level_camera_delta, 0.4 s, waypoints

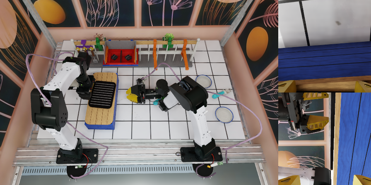R -58 851 454, -100 0 -5, 0 100 0, 48. L -269 847 472, 0 100 0, 11 0 99, 49. Camera 945, 0 88 48, 100 0 0

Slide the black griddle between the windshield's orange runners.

R500500500500500500501 L526498494501498500501
